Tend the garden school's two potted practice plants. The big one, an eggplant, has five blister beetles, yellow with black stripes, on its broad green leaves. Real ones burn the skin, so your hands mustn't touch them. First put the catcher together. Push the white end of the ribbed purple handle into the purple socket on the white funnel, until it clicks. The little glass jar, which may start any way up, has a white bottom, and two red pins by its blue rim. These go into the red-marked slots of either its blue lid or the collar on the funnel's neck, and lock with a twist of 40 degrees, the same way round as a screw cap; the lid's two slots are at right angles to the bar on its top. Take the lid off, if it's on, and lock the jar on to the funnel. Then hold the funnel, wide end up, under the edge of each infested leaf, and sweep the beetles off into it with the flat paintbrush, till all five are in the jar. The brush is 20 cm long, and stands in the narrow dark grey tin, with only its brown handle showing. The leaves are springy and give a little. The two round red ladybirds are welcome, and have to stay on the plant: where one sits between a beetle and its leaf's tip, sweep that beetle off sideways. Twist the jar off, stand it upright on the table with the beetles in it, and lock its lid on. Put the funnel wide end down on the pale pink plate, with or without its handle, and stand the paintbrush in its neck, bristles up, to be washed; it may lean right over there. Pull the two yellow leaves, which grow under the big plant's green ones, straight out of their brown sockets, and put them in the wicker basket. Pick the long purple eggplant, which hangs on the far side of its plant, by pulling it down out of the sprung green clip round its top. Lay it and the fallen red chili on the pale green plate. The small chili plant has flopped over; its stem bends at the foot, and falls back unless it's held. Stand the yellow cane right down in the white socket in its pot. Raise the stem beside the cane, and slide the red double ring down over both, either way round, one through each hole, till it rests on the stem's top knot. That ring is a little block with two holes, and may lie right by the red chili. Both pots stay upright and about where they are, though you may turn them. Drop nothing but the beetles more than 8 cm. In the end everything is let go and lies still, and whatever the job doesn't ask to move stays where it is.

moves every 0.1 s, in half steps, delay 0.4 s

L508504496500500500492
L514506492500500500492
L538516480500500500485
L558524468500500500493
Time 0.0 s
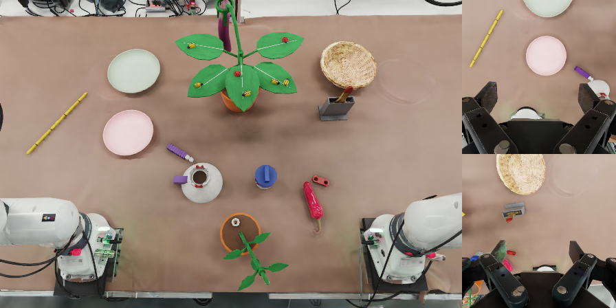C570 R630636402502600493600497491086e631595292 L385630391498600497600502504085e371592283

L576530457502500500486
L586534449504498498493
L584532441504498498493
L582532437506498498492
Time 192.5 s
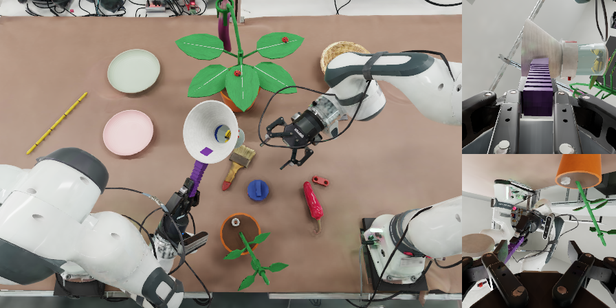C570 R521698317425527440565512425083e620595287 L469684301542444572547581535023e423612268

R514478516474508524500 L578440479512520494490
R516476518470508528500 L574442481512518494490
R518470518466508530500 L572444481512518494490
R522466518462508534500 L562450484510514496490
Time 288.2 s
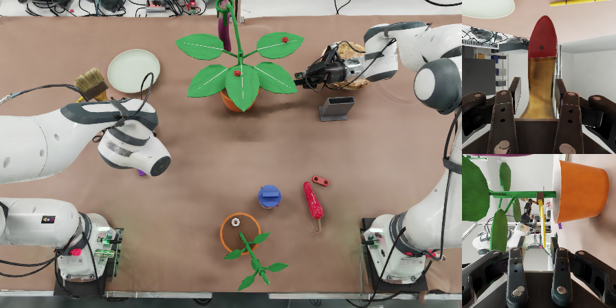C570 R552722403402499478500600500036e626633340 L390707373437531571425501433038e383593271

L480498496
L482498496
L482498498
L488496498
L492496500
L494496500
L494496500
L494496500
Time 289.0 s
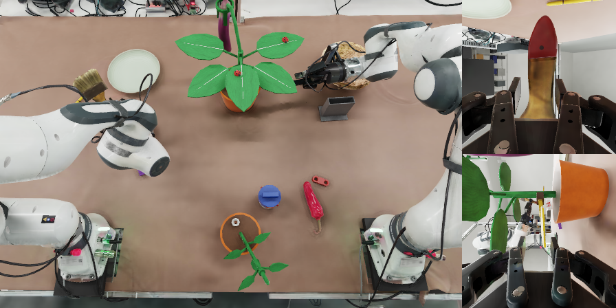C570 R552722403402499478500600500036e626633340 L388708372436530571426500433038e383593271

L494496500
L494496500
L496496500
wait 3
L498502498
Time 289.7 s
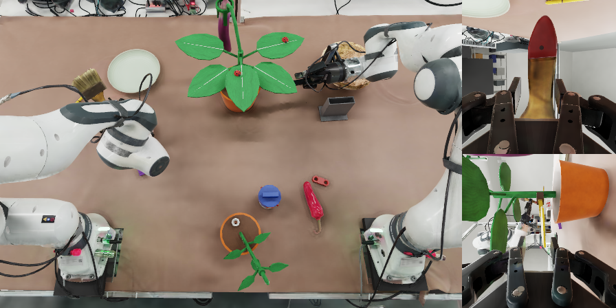C570 R552722403402499478500600500036e626633340 L387707372436530570426500433038e383593271

L500506496498498500490
L502520494498498498490
L506532490496496496490
L510546486496496496490
L514558484496496496490
L518564486
L522566488
L524566490
L526566492
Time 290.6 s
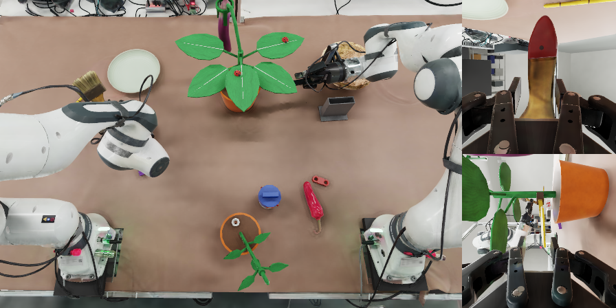C570 R552722403402499478500600500036e626633340 L387710371435531570427501432038e383593274

L528562494
L528556494
L526550492
L524536494
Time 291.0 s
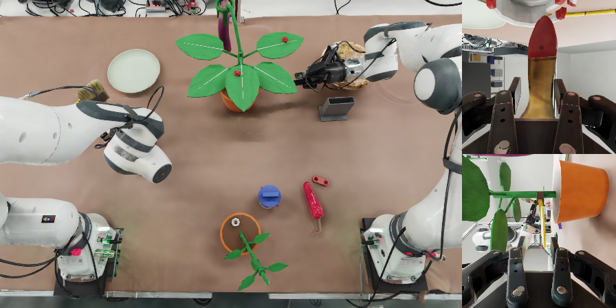C570 R552722403402499478500600500036e626633340 L387717369435531570427501432038e384594285

L522528494
L520522496
L520520496
L520522494
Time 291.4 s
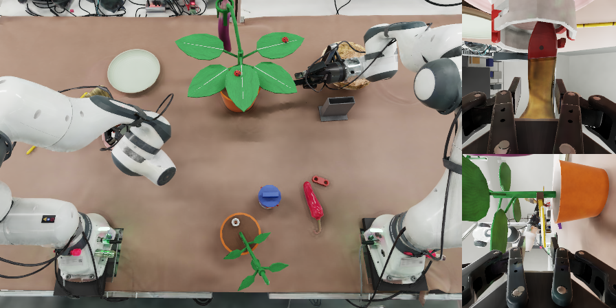C570 R552722403402499478500600500036e626633340 L389724368435532569428501431038e384597297

L518522494
L518522494
L514520496
L514516498
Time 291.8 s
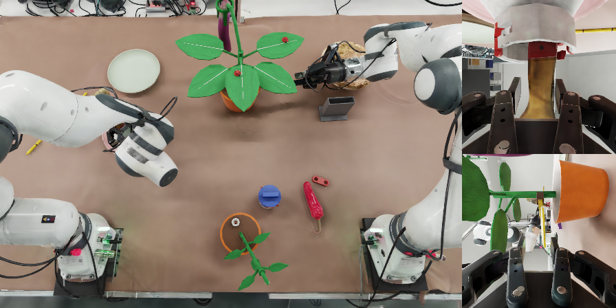C570 R552722403402499478500600500036e626633340 L390727367435532569428501431038e385599302

L512512498
L512508498
L512506498
L512506496
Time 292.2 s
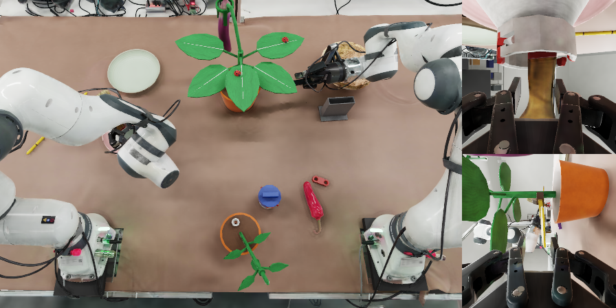C570 R552722403402499478500600500036e626633340 L390728367435532569428501431038e385600304

L512506496
L512506496
L512506496
L512506496
L510506496
L508506498
L502506498
hold
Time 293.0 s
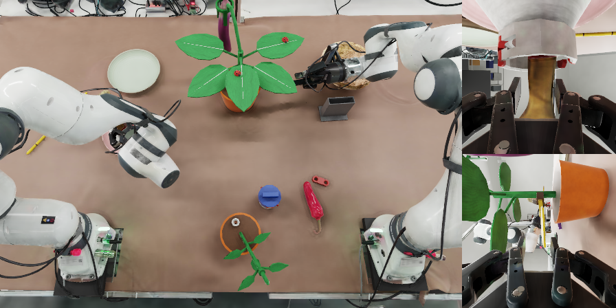C570 R552722403402499478500600500036e626633340 L391729367435532569428501431038e385601305

hold
hold
L498498498
L498496498
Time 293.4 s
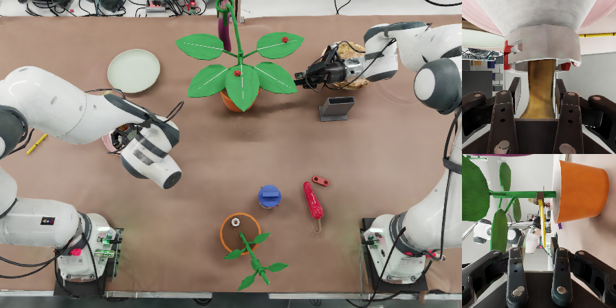C570 R552722403402499478500600500036e626633340 L392730367435532569427501431038e386601307

L498496498
L498496498
L498496498
L498496498
L498496498
L498496498
L498496498
R496500500 L498496498500500500514
R492502498 L498496498
R480506496 L498496498500500500518
R468510494 L498496498500500500512
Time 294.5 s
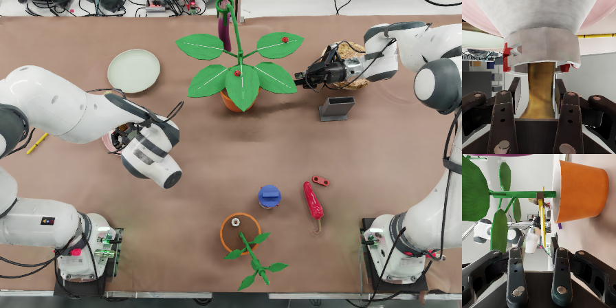C570 R552722403402499478500600500036e626633340 L392730367435533569427500431038e386602307

R454514492 L498496498500500500518
R446516492 L498496498500500500514
R444514494 L498496498500500500514
R446510498
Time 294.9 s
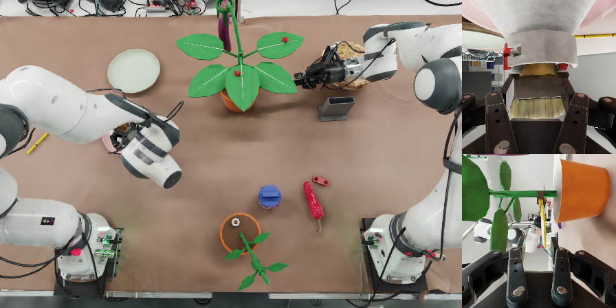C570 R551722403403499477499600499036e626634340 L392730367435533569427500431054e386602307

R458508502
R468506506502506500500
R482506510502506500500 L504494496
R490504512502508500500 L508492492
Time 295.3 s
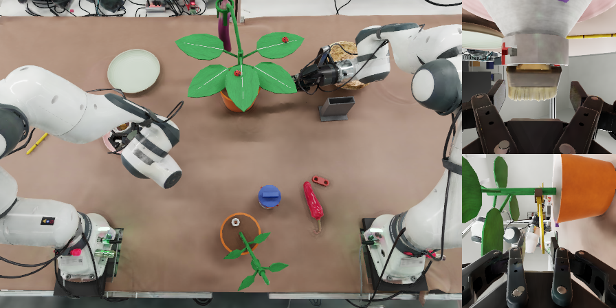C570 R545723400403500476500600499036e624634340 L392730367435533568428500431070e386602307

R492504512502508500500 L518484482
R492502512502506500500 L528476472
R492502510502506500500 L536468466
R492502510502506500500 L540464466
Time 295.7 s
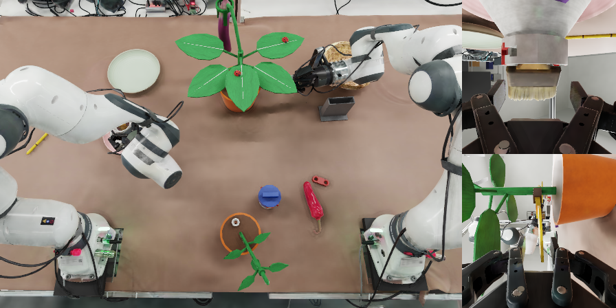C570 R541724399403500475500600499036e623634340 L392730366435533568428500431070e386602307

R492502510502506500500 L538464470
R492502510502506500500 L526470482
R492500510502506500500 L520474486500504506500
R494502506 L514480490
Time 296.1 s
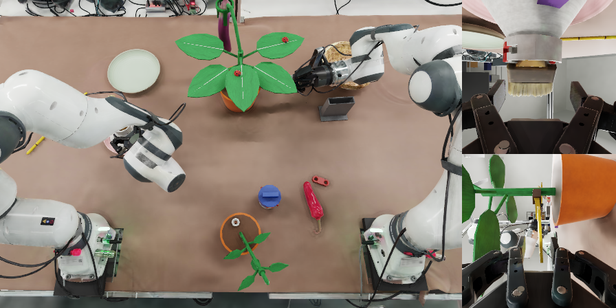C570 R541724399403500476500600499036e623634340 L395729363434534567429501430070e387601305

R496502502 L512482490
L514482490
L516482490
L514482494
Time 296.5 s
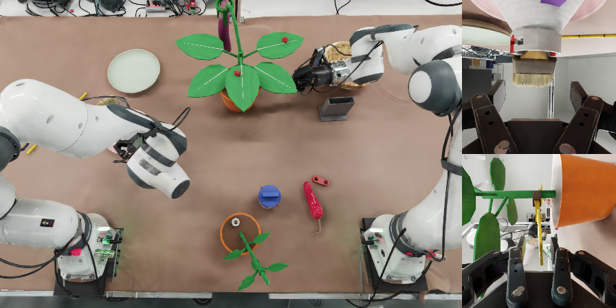C570 R540724400403500477500600499036e622634340 L400725358435533568428503431070e388599299

L516482494
L516482494
L514484498
R500498500500500500465 L512486502
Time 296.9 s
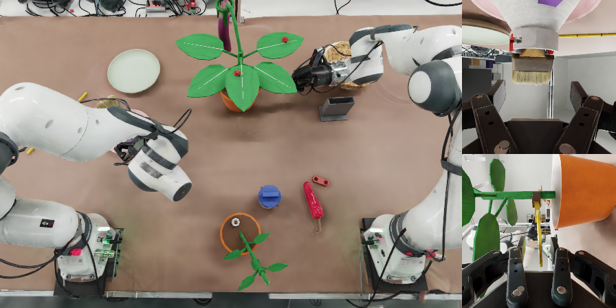C570 R540724401402500478500600499036e622634340 L401724356435533568428503431070e389598298

R500498500500500500465 L510488504
R500496500500500500465 L508488504
R502496500500500500480 L506490504
R502496500500500500494 L506490504
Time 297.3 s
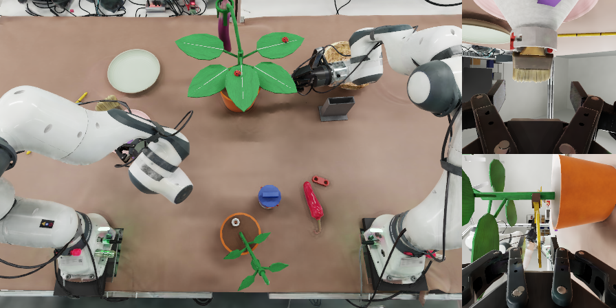C570 R540724401402500478500600500036e622634340 L402723354435533569428503431070e389598296

R502500498 L506492504
L504492504
L506494504
L504494504
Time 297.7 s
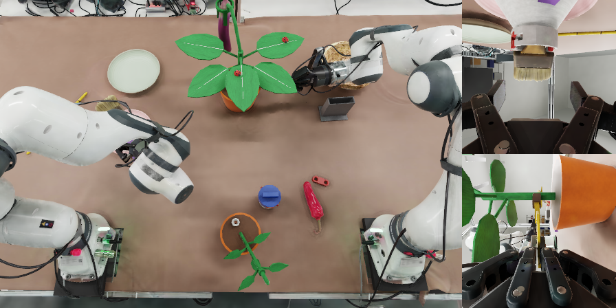C570 R540724401402500479500600500004e622633340 L403723354435533569428502431070e389598296

L504494504
L504494504
L504494504
L504494504
L504494502
L504496502
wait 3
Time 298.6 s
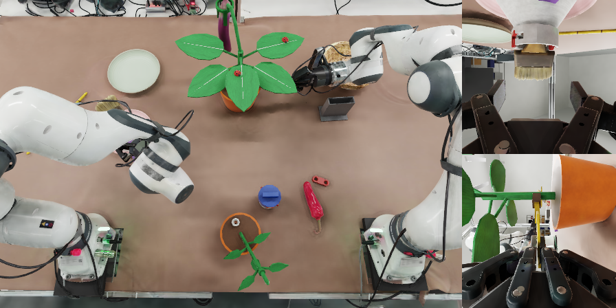C570 R540724401402500479500600500004e622633340 L403722354435532569427501431070e389598296

hold
R506500498
R512500498
R528500494
R542500490
R556500488
R562500484
R558500482
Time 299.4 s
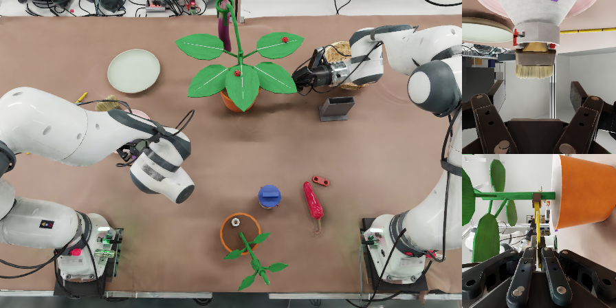C570 R540724401402500479500600500004e622633340 L403722355435532569427501431070e389598296

R550498482
R540498482500494502497
R530494480500492502497
R526492480500492502497
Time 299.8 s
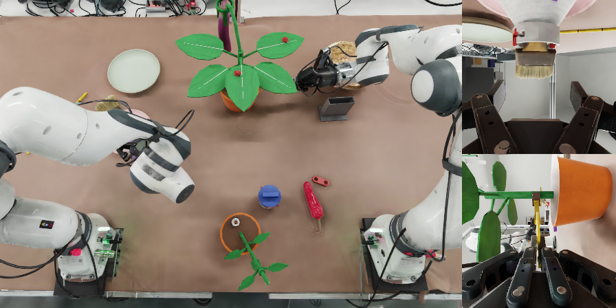C570 R546724400402501481501600500004e623632339 L403722355435532569427500431070e389598296

R522492480500492502497
R524492480500492504497
R526492480500492504497
R522492480500492504497
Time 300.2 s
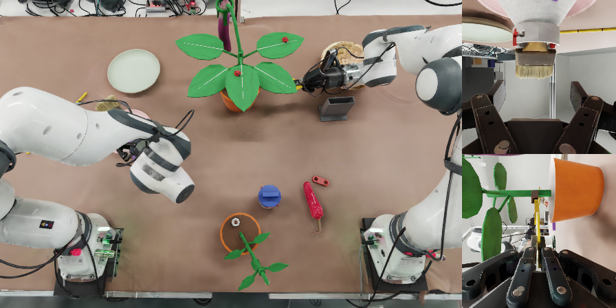C570 R551725400402501482501600499004e626631339 L403722355435532569427500431070e389598296

R516494482500494502497
R510494484502494502497
R508492484502492502497
R506492484502492502497
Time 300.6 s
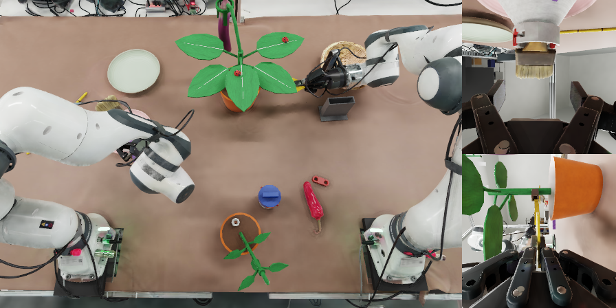C570 R553725399402501481501600499004e626631339 L403722355435532569427500431070e389598296

R506494486500492502497
R506494486500492502497
R506494484500492502497
R506494484500492502497
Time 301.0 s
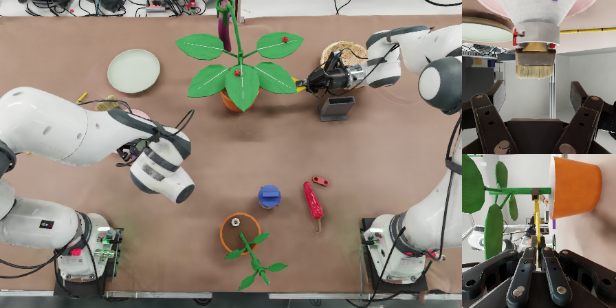C570 R554725399402501482501600499004e627631339 L403722355435532569427500431070e389598296

R506494484500492502497
R506494484500492502497
R506494486500492502497
R506494490500494502497
R506496496
R504496498
R502496498
R502496498
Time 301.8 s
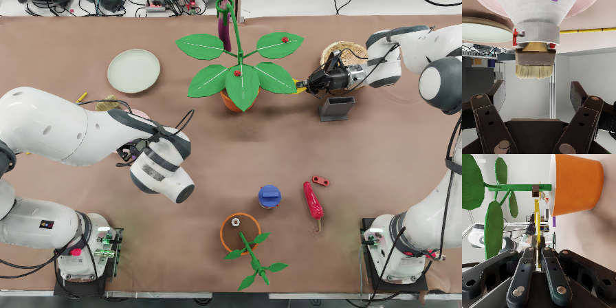C570 R554725398402501479501600500004e627631339 L403722355435532569427500431070e389598296

R502496498
R502496498
hold
hold
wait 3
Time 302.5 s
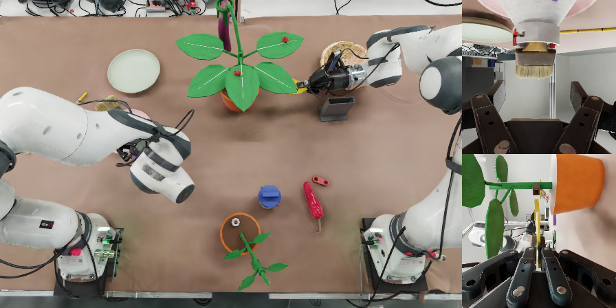C570 R555724397402501479501600500004e627631339 L403722355435532569427500431070e389598296

hold
hold
hold
R500504502
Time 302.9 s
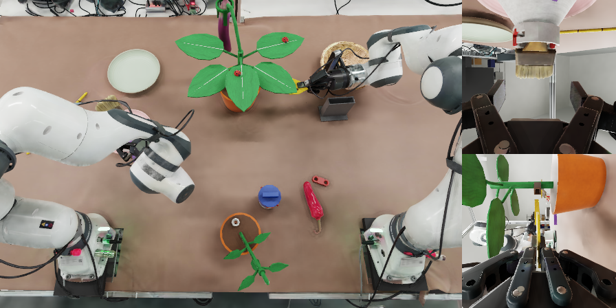C570 R555724397402500478500600500004e628631339 L403722355435532569427500431070e389598296

R500504502
R506502506502502498497 L502500504498498496500
R512500510502504496497 L504498506496498494500
R532492522508510488497 L510494518492498486500
R548486534512514482497 L512486530490498480500
R566478544516518474497 L514476544488498472500
R578470545518522470497 L514464552488498470500
R572470537516522472497 L510458550492498472500
R576472531516524472497 L508456550492500472505
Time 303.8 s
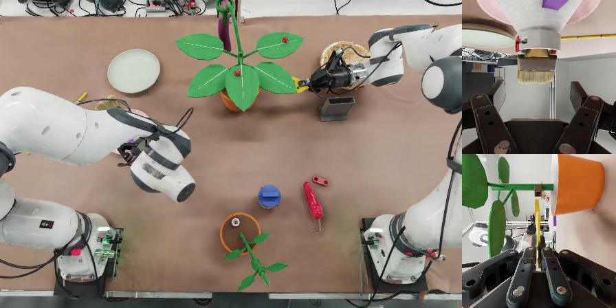C570 R557723399402502480501600501004e629629338 L405724355436537567428501431070e388597294

R578480527516524470497 L510462548490500470505
R572488523514522472497 L506472542488498472500
R576496521516522472497 L502476542488498472500
R582502519518524470497 L504480544486496470500
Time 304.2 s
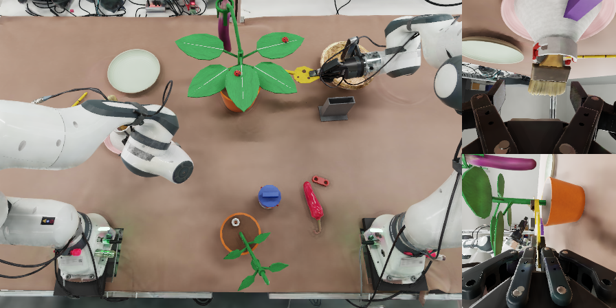C570 R567720408402515489514599510004e631623333 L410722361442553562429506429071e385594281

R574506513516522474497 L504484540486498474500
R578510511516522472497 L508482544486496472500
R582512509518524472497 L510482546484496470500
R574514507516522474497 L508484540486496472500
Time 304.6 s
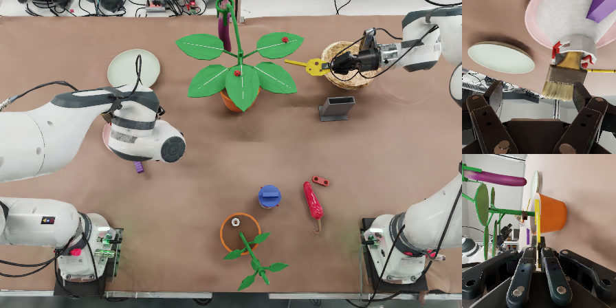C570 R577717413404527500527595515004e632616327 L413718366451564559430511429075e383593270

R578514509516522474497 L508484544484498472500
R582514515516524472497 L508486542484498470500
R576512517516522474497 L508488538484498474500
R578512521518524476497 L508492540484496472500
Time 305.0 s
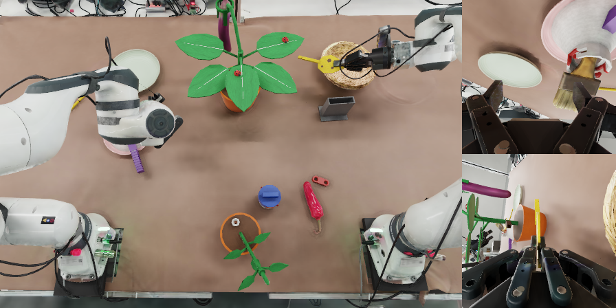C570 R591719418410541515543588520004e633611322 L417716373463577551434517427075e381592268

R578512525518526476497 L512496540484496472500
R574512525518526478497 L514502536482498474500
R574518529518526478497 L518512544478498470500
R576522531520528478497 L524524554474498464500
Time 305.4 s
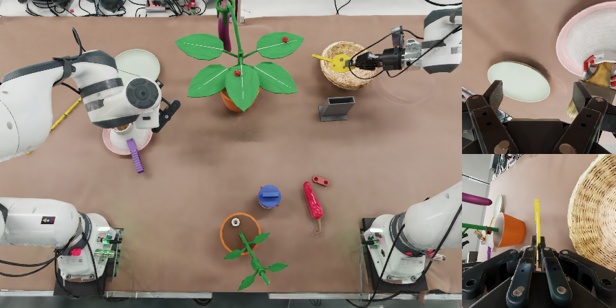C570 R603722421418552526557579522004e634608318 L420713379476586545437521425075e379592270

R556518524516522484497 L520532546478500472500
R546526520512520488497 L520542556476500470500
R540536518510518490497 L524548562472500466500
R530548516508516492497 L531548572470500458500
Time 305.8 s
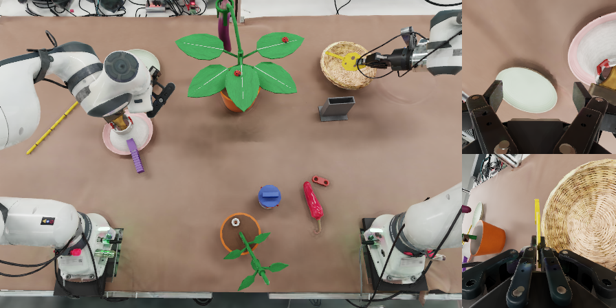C570 R616726425429559538569569523004e634607316 L422708385490592539442526423075e377592272

R520560512504512494497 L529548584470500456500
R512564510502510498497 L529550588470500456500
R508564510502508498497 L531552588468500456500
R506556512502508500497 L533552586466500456500
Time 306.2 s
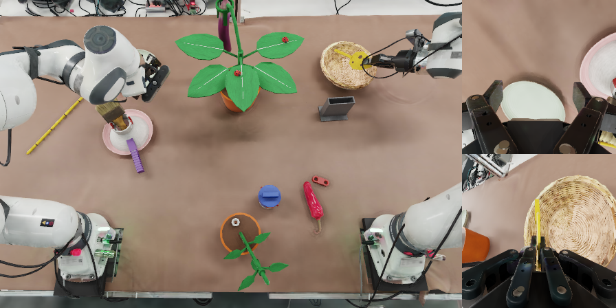C570 R623728428436561547575562522004e634607317 L425709393507595529446528421075e376592280

R504546516502508500497 L531548588466502456500
R504536520502508500497 L529546590466502454500
R502530520502508500497 L529546590466502452500
R502524520502508502497 L535542586466500452500
